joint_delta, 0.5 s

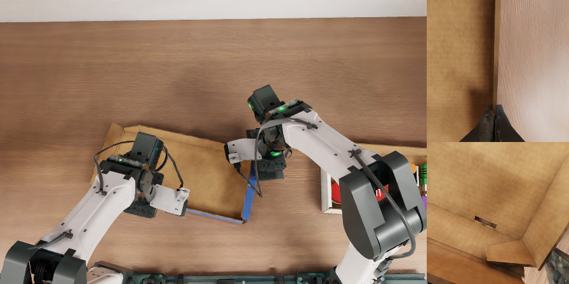R joints 26 109 72 -52 -12 -73, 294 -74 40, -8 19 -98, 99 14 -5, 84. L joints -15 80 41 -50 0 88, 201 192 36, 0 -1 -100, -97 23 0, 3. Camera 33 30 886, 35 1 -94, -1 -100 -1

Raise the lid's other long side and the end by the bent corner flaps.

R502534558436470528498 L499509490510495490497
